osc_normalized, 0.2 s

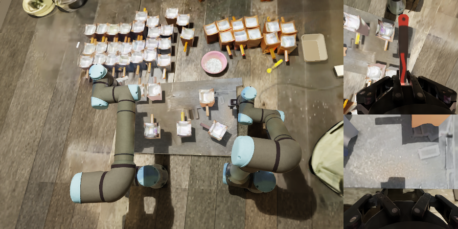R 434 -223 11, 0 5 -100, 100 -2 0, 88. L 440 470 296, 0 0 -100, -28 96 0, 25. Camera 1 -2 1441, 27 15 -95, 4 -99 -14

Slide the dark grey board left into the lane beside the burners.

[-0.010, 0.076, 0.004, 0.000, 0.000, 0.000, -1.00, 0.004, -0.018, 0.040, 0.000, 0.000, -0.049, 0.99]
